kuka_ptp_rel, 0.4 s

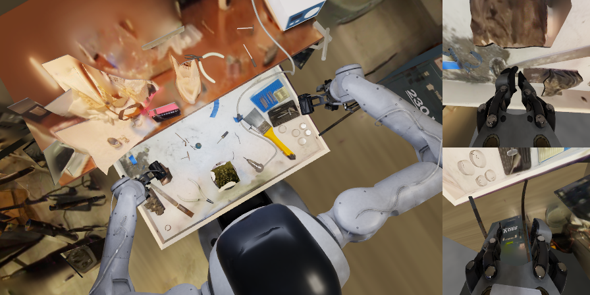R joints -18 2 9 -109 -30 -51 62, 294 -457 145, 0 0 -100, 96 -28 0, 60. L joints 55 -39 -37 -95 53 -44 -67, 340 303 12, 0 0 -100, -99 -15 0, 0. Camera 301 -20 1329, 2 -2 -100, -49 -87 0

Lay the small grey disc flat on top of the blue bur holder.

R: GRIP(59.9)
L: PTP_REL {A1 -1.02, A2 -0.72, A3 -0.04, A4 1.65, A5 -0.11, A6 -1.13, A7 0.01}
